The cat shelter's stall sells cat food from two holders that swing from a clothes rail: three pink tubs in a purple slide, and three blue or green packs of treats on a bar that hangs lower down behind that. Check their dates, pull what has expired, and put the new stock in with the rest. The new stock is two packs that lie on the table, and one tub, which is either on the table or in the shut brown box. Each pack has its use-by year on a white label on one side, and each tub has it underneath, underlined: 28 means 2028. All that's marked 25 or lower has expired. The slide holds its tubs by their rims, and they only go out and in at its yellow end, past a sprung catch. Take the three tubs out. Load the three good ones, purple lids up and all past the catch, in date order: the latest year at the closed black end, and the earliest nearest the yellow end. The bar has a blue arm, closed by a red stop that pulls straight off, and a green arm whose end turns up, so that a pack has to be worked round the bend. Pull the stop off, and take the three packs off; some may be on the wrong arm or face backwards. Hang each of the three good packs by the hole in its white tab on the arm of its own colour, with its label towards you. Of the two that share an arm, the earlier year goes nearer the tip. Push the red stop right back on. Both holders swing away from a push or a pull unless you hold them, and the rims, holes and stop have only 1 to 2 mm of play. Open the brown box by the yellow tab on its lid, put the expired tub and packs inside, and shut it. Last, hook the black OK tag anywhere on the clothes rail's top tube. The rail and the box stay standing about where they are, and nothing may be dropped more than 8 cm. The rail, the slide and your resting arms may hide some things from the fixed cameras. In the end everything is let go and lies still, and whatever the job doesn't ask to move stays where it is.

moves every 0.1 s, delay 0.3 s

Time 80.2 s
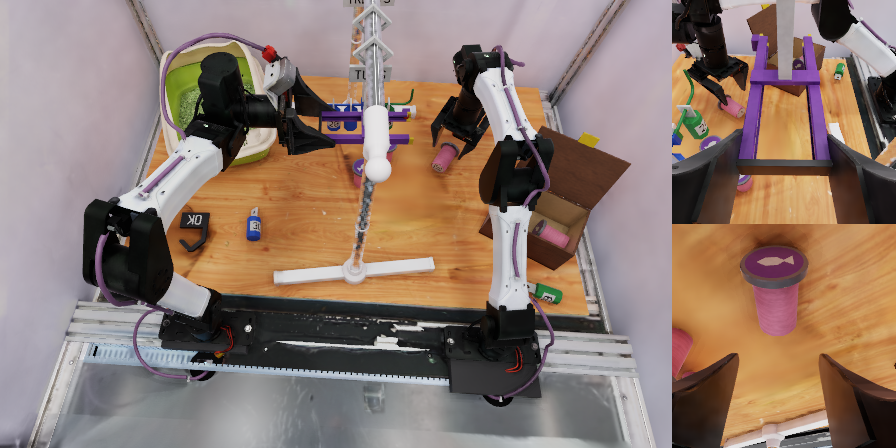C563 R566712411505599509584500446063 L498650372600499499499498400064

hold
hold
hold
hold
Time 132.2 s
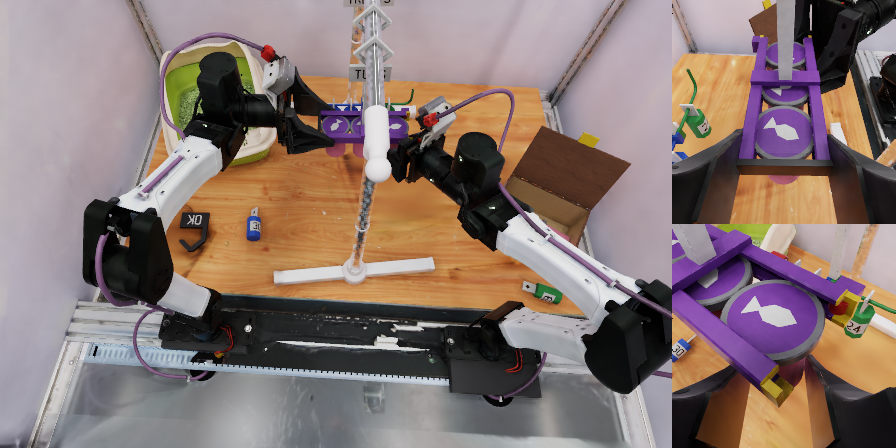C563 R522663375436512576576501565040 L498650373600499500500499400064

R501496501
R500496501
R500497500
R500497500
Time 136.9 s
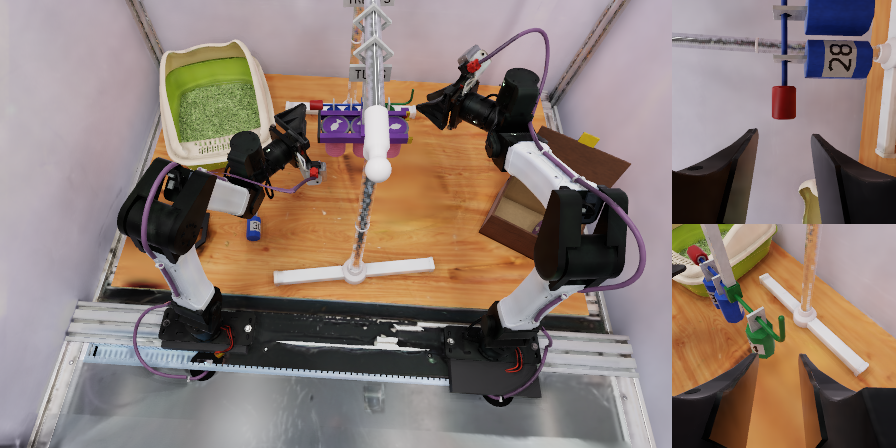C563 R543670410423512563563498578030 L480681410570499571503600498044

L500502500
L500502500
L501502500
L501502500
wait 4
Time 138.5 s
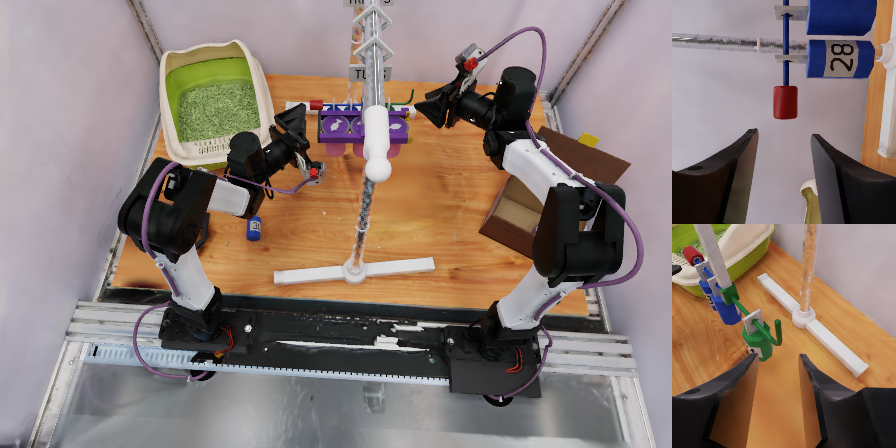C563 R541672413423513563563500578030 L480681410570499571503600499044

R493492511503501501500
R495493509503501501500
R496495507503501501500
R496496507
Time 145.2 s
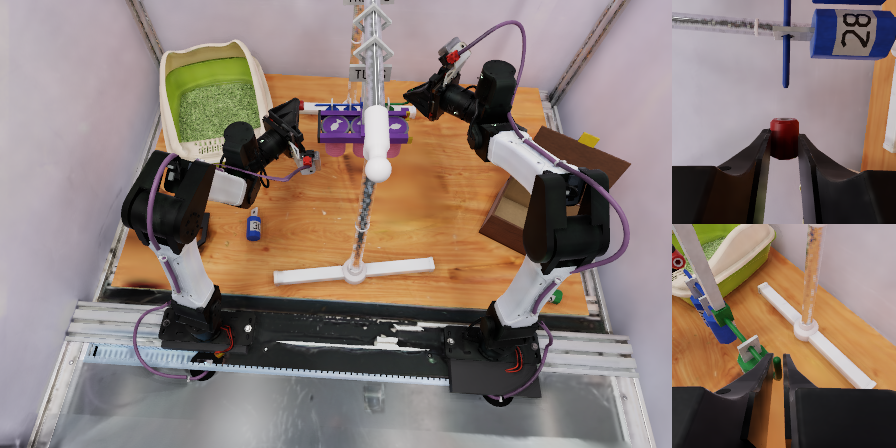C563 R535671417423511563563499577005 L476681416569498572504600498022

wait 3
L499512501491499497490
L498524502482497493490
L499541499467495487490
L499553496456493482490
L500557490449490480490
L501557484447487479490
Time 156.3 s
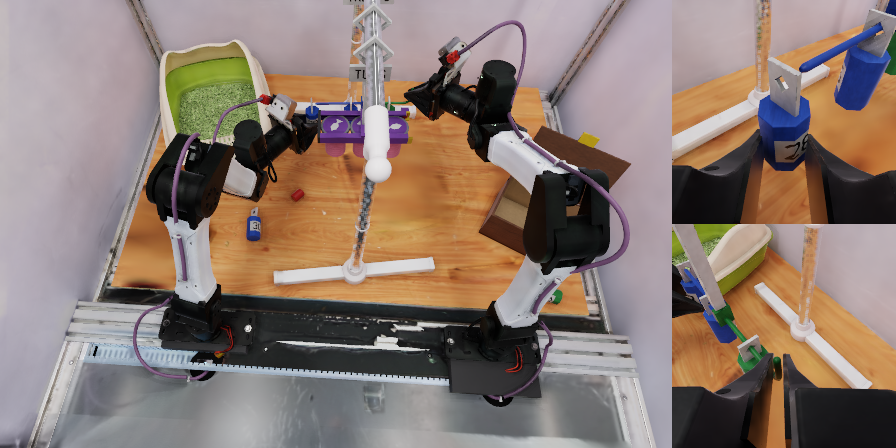C563 R535671418424511564564498577005 L484698420565494576576495435031

L508541507500494507490
L503522506504497503490
L500507504506499501490
L501501503506500501490
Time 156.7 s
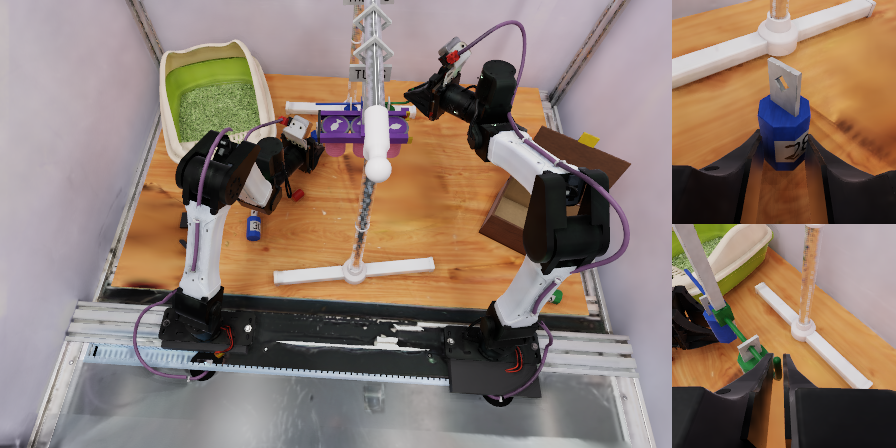C563 R535671417424511563564498577005 L487726422555513583583496445031

L500500501504500502490
L500500500503500502490
L500500500503500502490
L500500500502500502490
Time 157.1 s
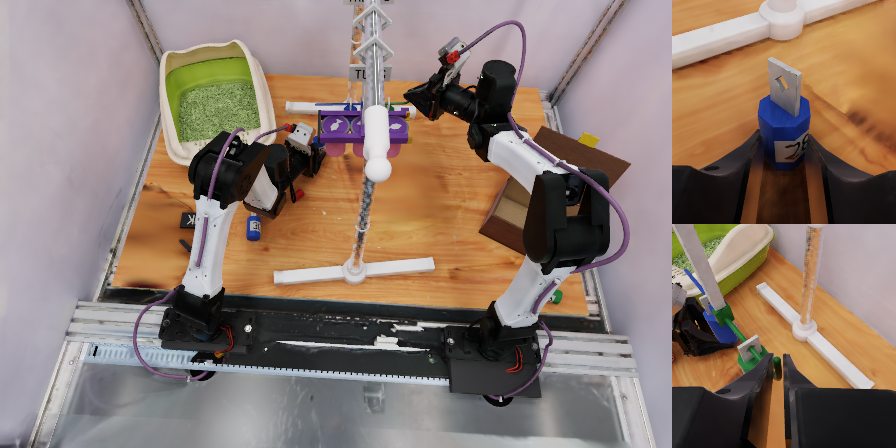C563 R535671417423511563563499577005 L487728423554511583584496446031

L500500500502500502524
L500500499502501502524
L500500499502501502521
hold
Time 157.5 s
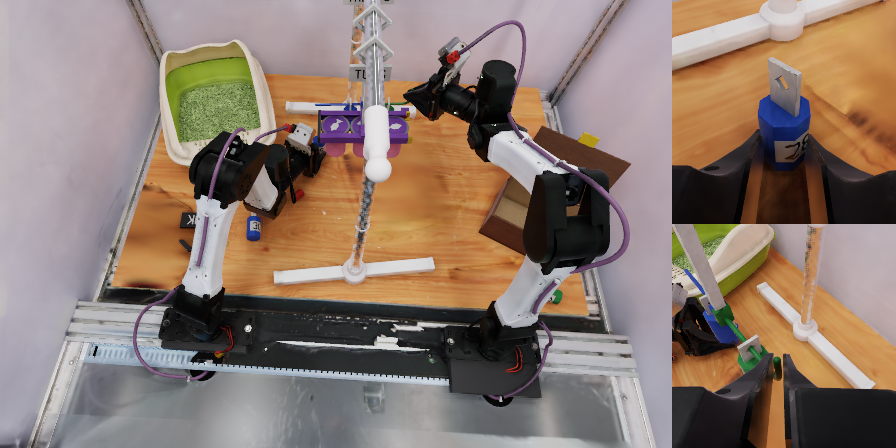C563 R535671417423511563563499577005 L487728423554511584584497446033

L501498499
L501497499
L501498499
L498496494
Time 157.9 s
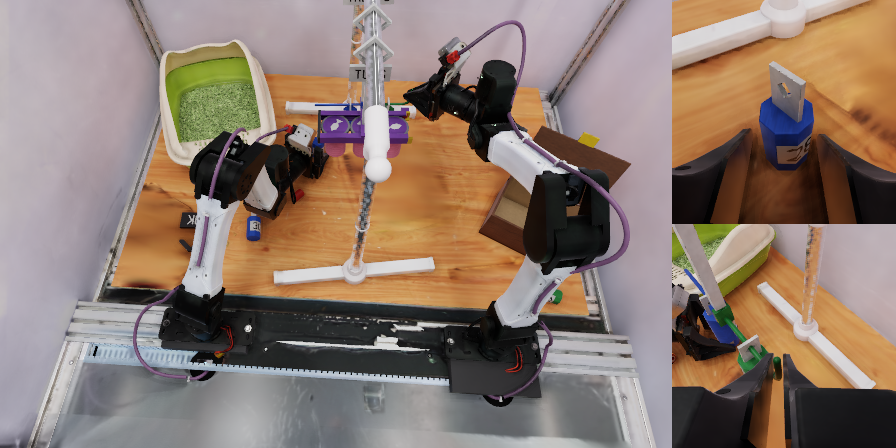C563 R535671417423511563563499578005 L486729423554511584584499446054

L496495489
L490485477497501500500
L486472469497501500500
L494445472499504497500
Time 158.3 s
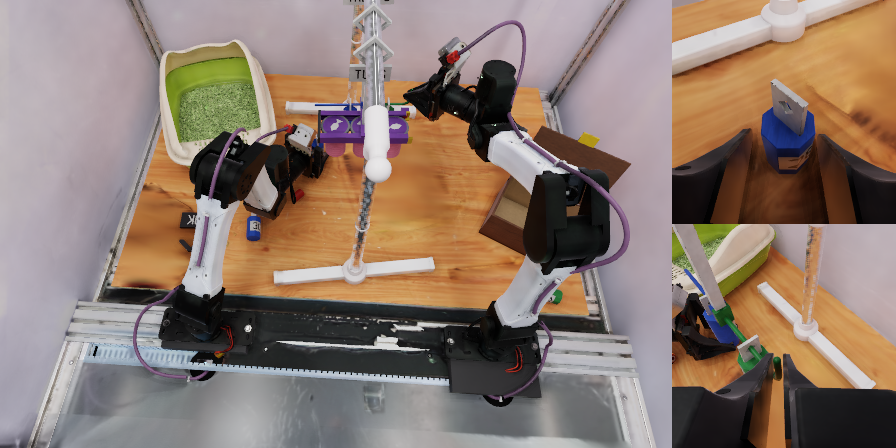C563 R535671417423511563563499578005 L486729422554511584584499446054

L505424480502506494500
L526416486507511490500
L541422484509516487500
L546453482505517488500
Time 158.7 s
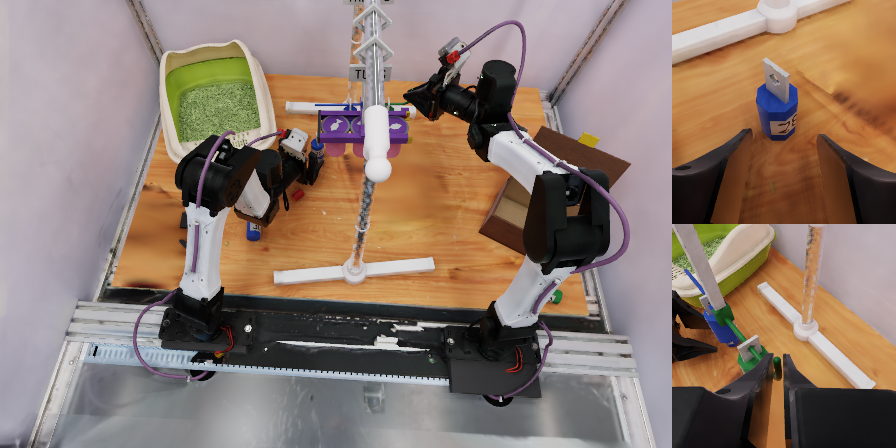C563 R535671417423511563563499578005 L484716414555509583583499445054

L545473484502516490500
L529482490501510493500
L515487495500506494500
L507492498500503496500
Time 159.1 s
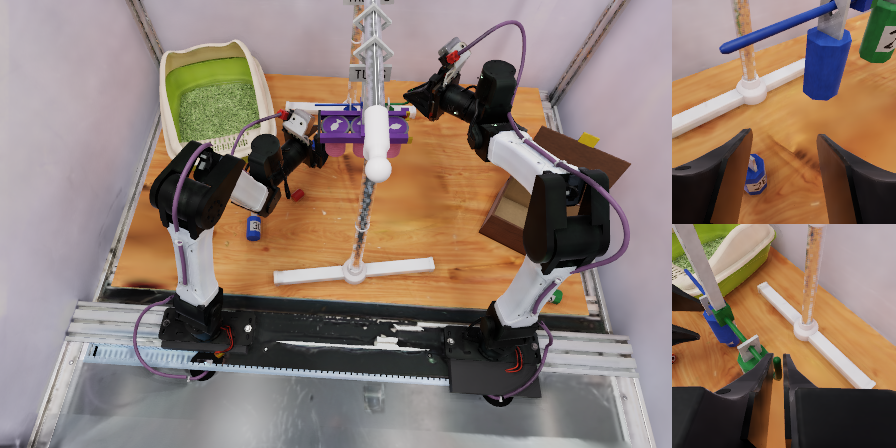C563 R535671417423511563563499578005 L495697410566495575575498434054

L504494499499503497500
L504495499499502497500
L503496499499502497500
L503496500499502498500
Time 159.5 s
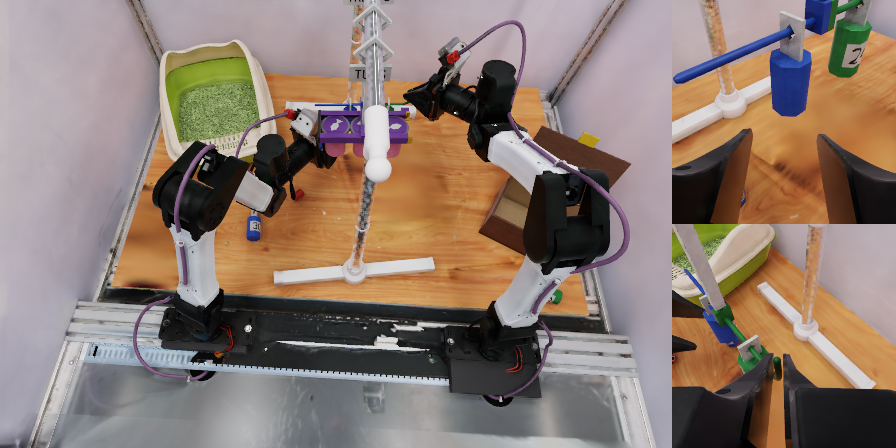C563 R535671417423511563563499578005 L498695409568492573573497432054

L502496500
L501497500
hold
hold
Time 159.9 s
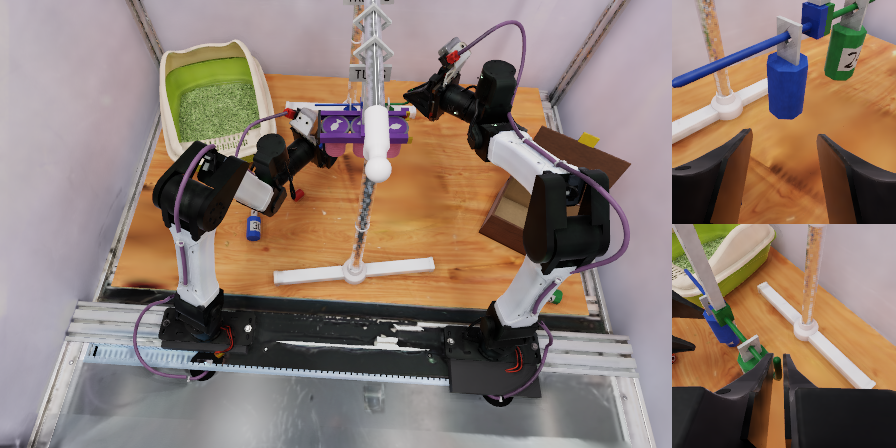C563 R535671417423511563563499578005 L499694409569491572572495430054

hold
hold
L501502503
L504503505498499501500
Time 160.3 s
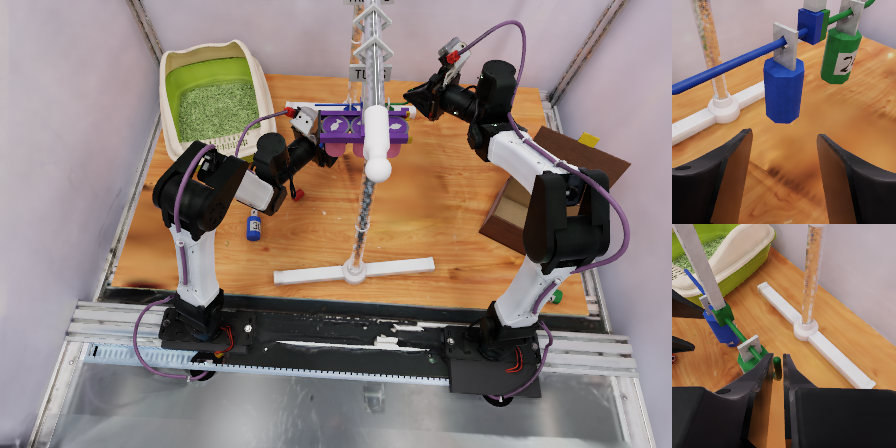C563 R535671417423511563563499578005 L500693409570491571571495430054

L510502512
L515503518498500501500
L517505519
L517510518497500502500
L513511512497499502500
L510510509
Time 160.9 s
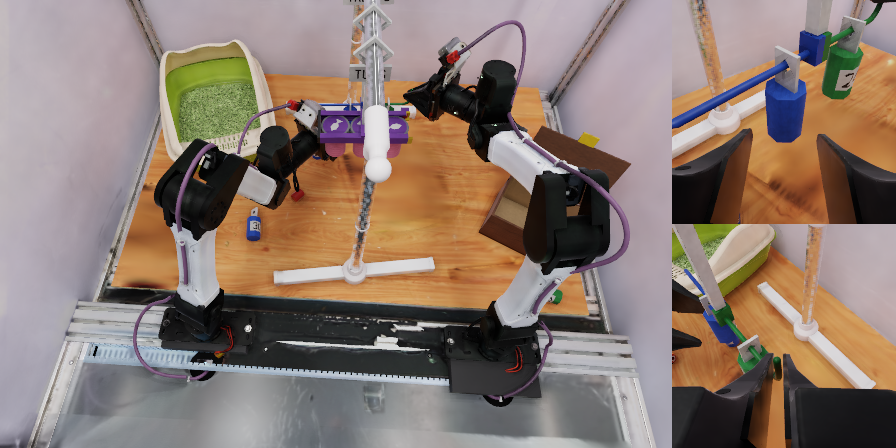C563 R535671417423511563563499578005 L503690413570489570570496429054

L506509505
L503510504
L501510504
L500510503
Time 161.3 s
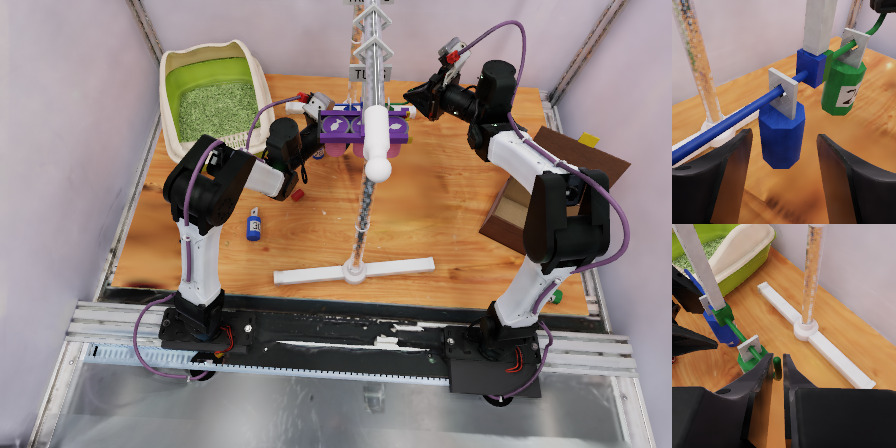C563 R535671417423511563563499578005 L507690416571490569569495428054

L500510503
L500510503
L500509502
L500505502
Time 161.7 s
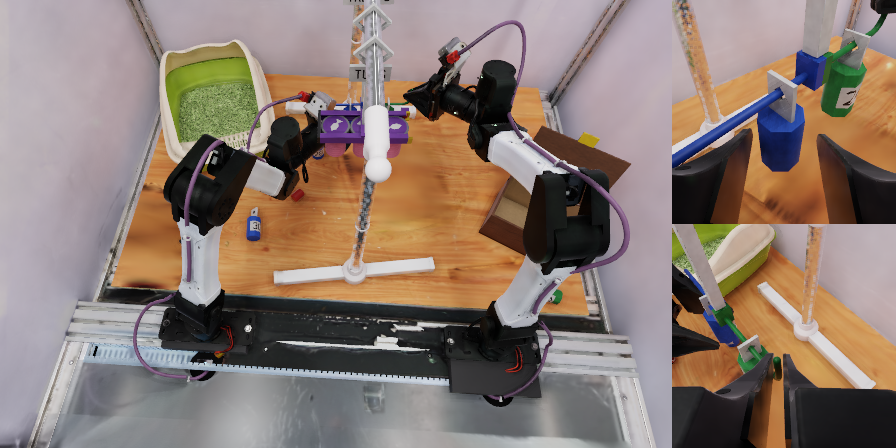C563 R535671417423511563563499578005 L507690416571490570569495428054

hold
hold
hold
hold
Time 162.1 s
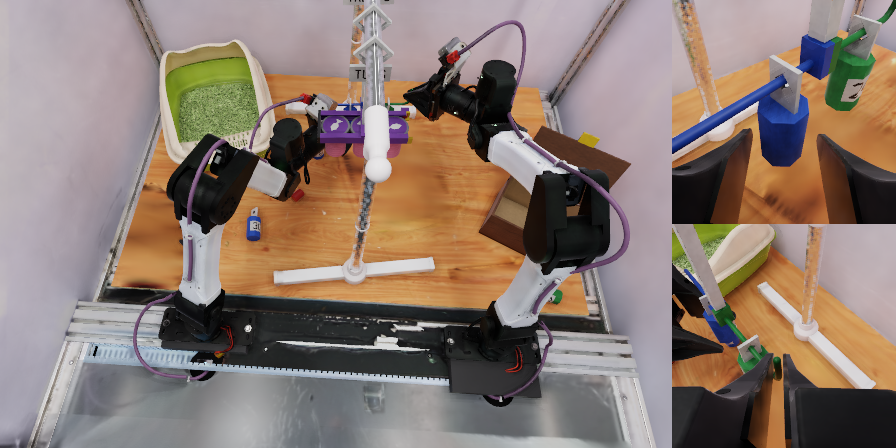C563 R535671417423511563563499578005 L507693417570493571571494430054

hold
L500500499501501500462
L500500499501501500462
L500500499501501500472
L500500500501501500485
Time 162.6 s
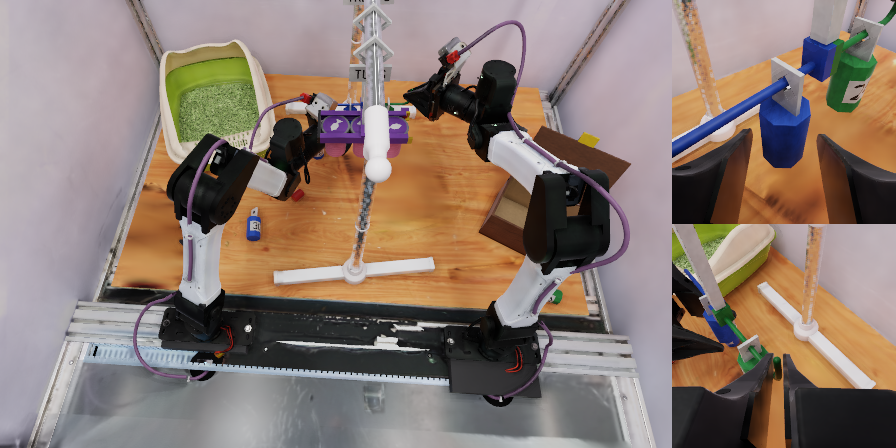C563 R535671417423511563563499578005 L507693417570492571571494430049

L500500500501500500485
L500500500501500500485
L497499499
L495499498501502499490
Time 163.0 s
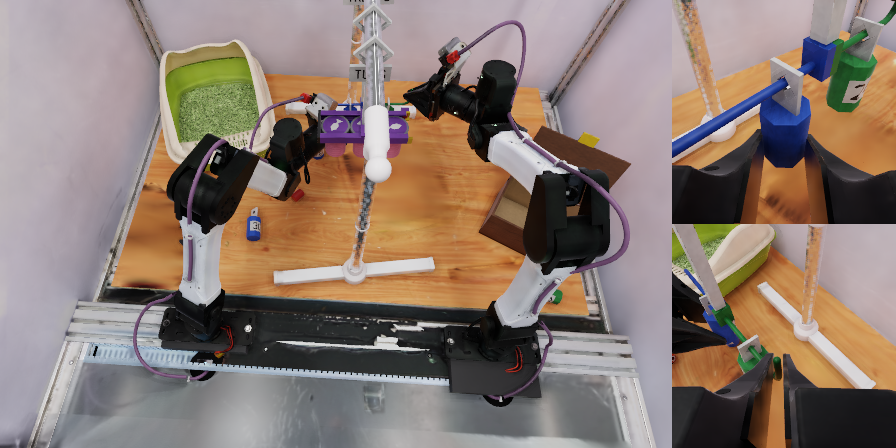C563 R535671417423511563563499578005 L507693417570492571571495430031

L486499497
L479499495
L470501495
L467500494
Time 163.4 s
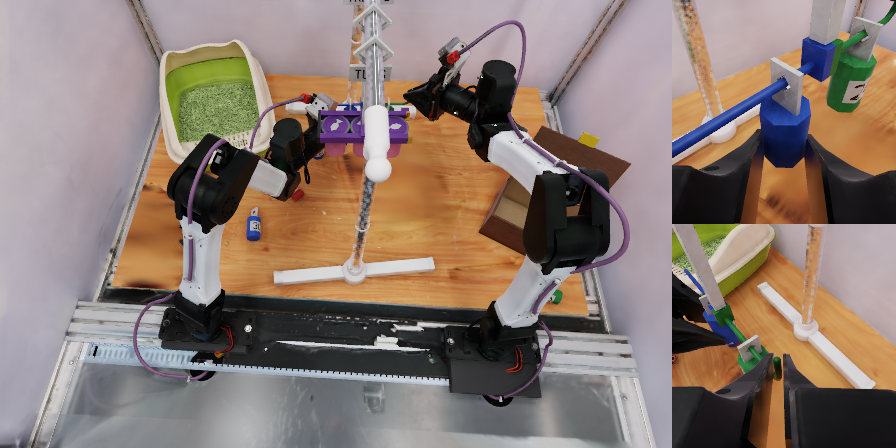C563 R535671417423511563563499578005 L507692417571491570570496429031

L465500493
L465500493498502500490
L463500492498502500490
L462499490498503500490
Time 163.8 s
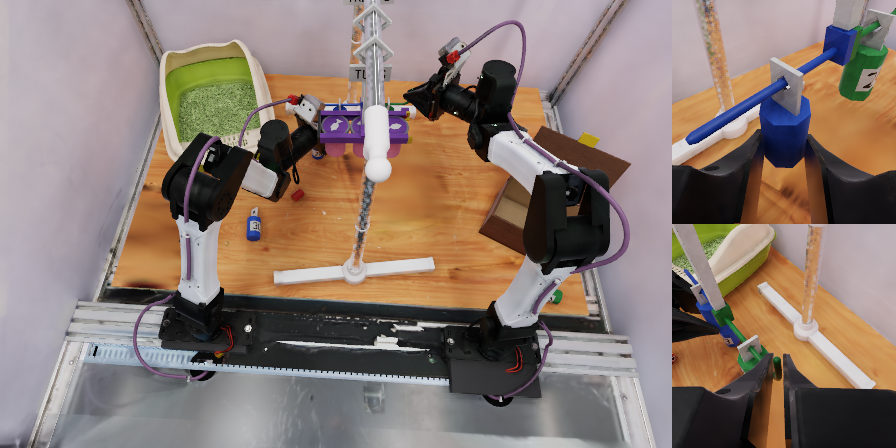C563 R535671417423511563563499578005 L499693417571490570570497429031

L451499483498503500490
L441500476498503499490
L432503471497499499490
L431499469499495498490
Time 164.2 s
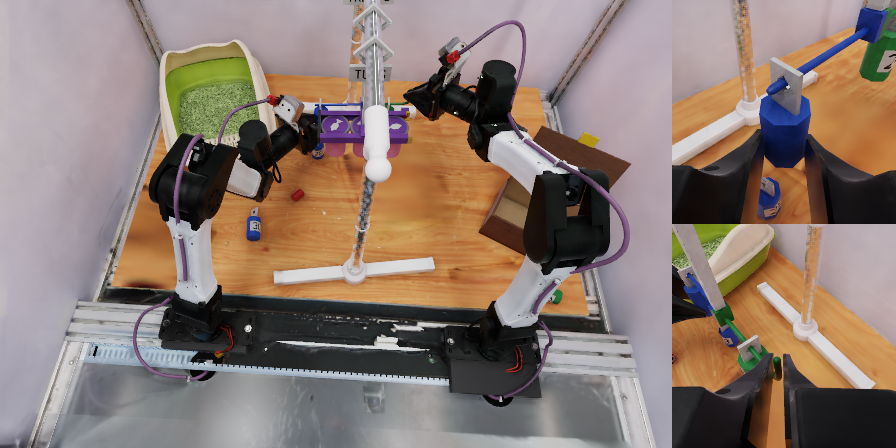C563 R535671417423511563563499577005 L486694417571490570570498429031

L465500480500491498490
L498503492500488498490
L540512502499488499490
L562522505497486500490
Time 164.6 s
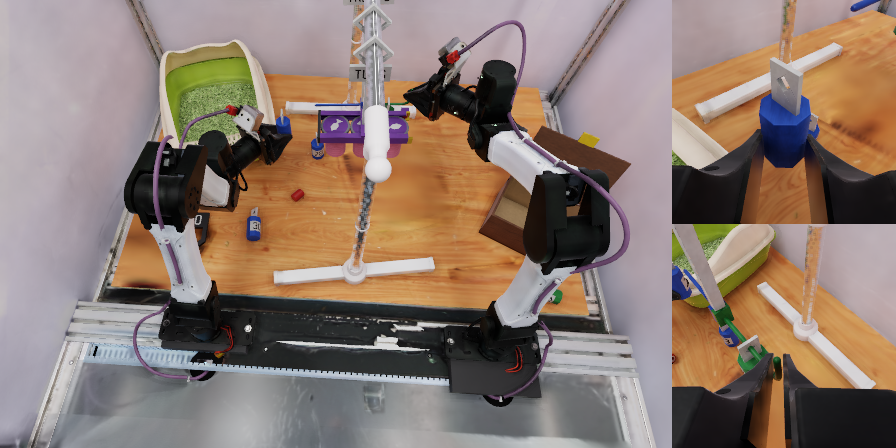C563 R535671417423511563563499577005 L463699411564495576576495436031

L571535499495485503490
L570536496495483505490
L567532493497484506490
L566531492497485507490
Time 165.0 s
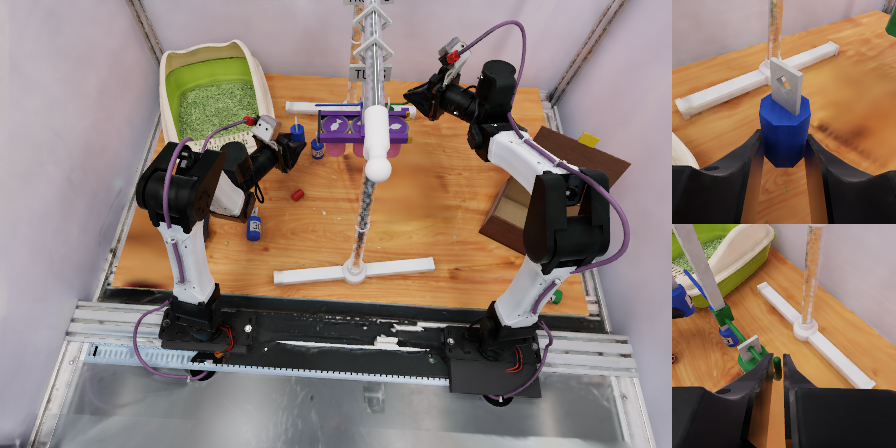C563 R535671417423511563563499577005 L484706408562498578578494438031

L567529504496488507490
L569527515495490508490
L573518524497491506490
L575513524498492505490
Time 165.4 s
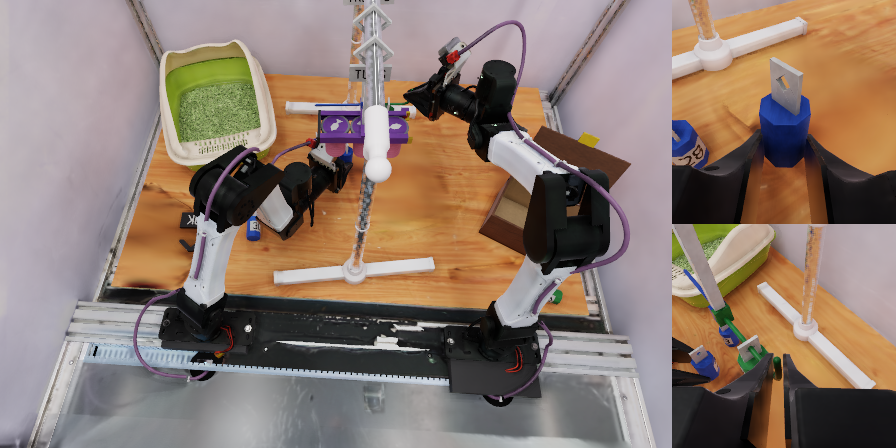C563 R535671417423511563563499577005 L511716403559504581581497442031

L564516515498494503490
L554520507499497502490
L527527503498497502490
L509529503498498502490
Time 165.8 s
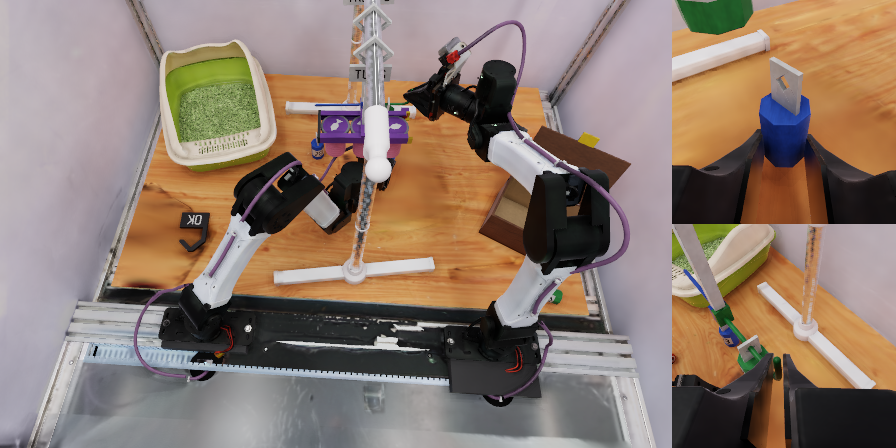C563 R535671417423511563563499577005 L536717409556502583583498444031

L497524503498497502490
L497515502499498501490
L498503503
L498501503
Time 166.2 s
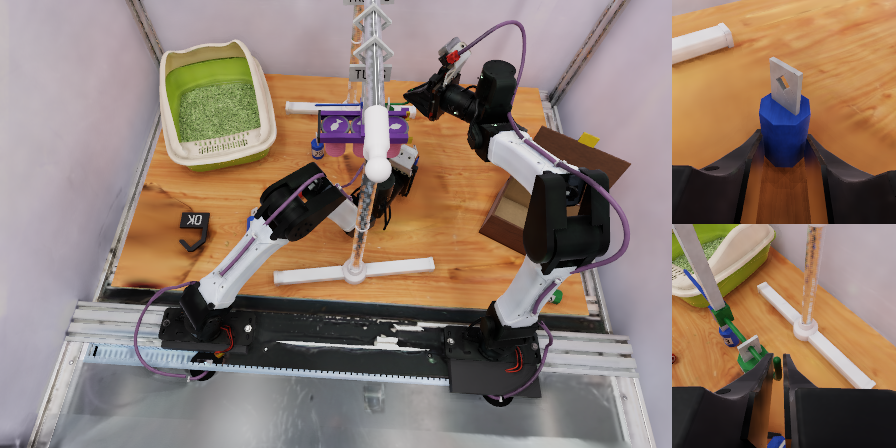C563 R535671417423511563563499577005 L547727409556505583583500444031

L497501503
L498501503
L497500503
L498501502
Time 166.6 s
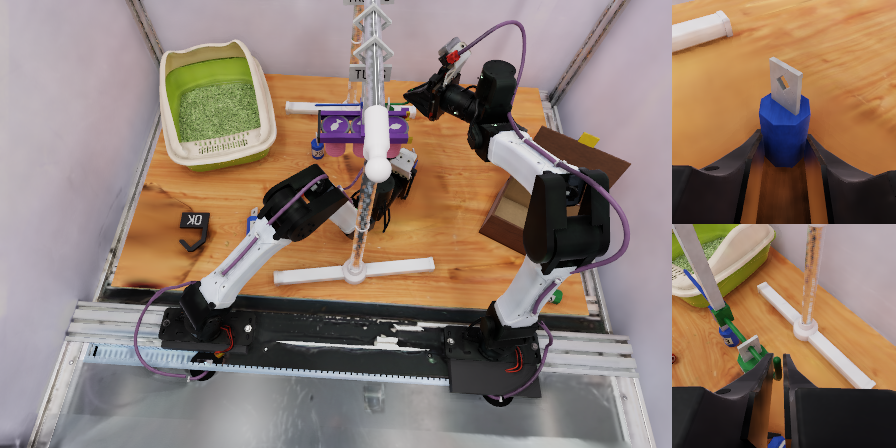C563 R535671417423511563563499577005 L547728409556505583583499444031

L498501502
L498501501
L498500501
hold
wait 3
